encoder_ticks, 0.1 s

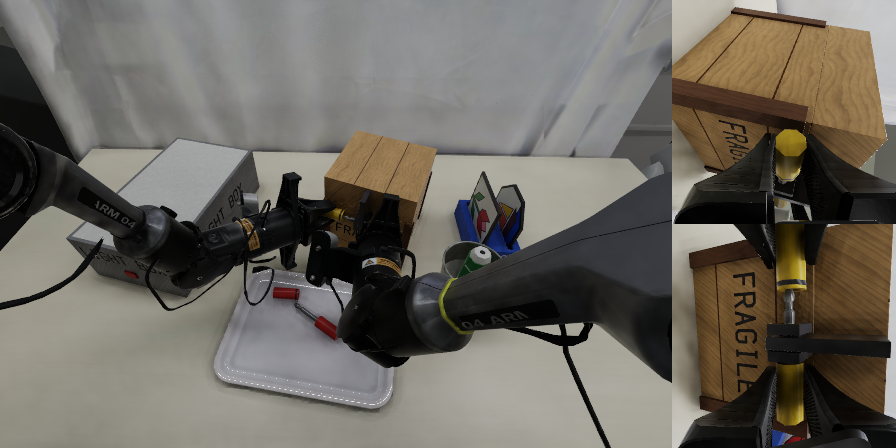R joints 55 113 -47 77 -58 -116, 363 -87 112, 92 -10 -39, 37 -16 92, 17. L joints -27 123 -50 28 -59 -108, 402 -3 111, 61 -76 -22, 24 -9 97, 18. Camera 20 -22 492, 68 0 -73, 2 -100 1
2671,3330,1517,2923,1388,730,17,1746,3451,1478,2371,1371,814,18

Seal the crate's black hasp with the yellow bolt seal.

2672,3334,1509,2925,1389,726,0,1724,3454,1474,2347,1378,825,0
